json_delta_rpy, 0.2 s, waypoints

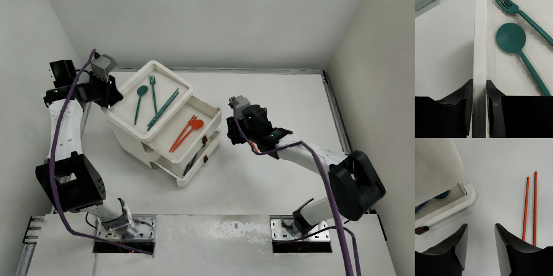R 326 -76 135, 67 40 -63, 50 -87 -3, 33. L 391 333 266, 71 -49 -52, -56 -83 2, 16. Camera -182 37 964, 50 -1 -87, 0 -100 2

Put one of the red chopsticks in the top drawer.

{"right": {"position": {"x": 20.1, "y": -29.9, "z": -20.0}, "rotation": {"roll": -3.1, "pitch": 2.8, "yaw": -1.0}, "grip": 0.35}, "left": {"position": {"x": -0.3, "y": 0.0, "z": 0.0}, "rotation": {"roll": 0.3, "pitch": -0.1, "yaw": 0.6}, "grip": 0.00}}
